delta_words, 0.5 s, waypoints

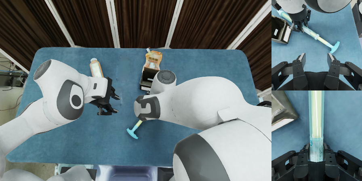R 100 845 252, -3 100 -3, 76 0 -65, 26. L -93 651 195, 49 87 -4, -8 0 -100, 48. Camera 871, -1 93 37, 100 1 0

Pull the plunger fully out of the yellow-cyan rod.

R left 14 up 156 near 36 cw 28 close 26 L right 0 tipaway 0 open 1
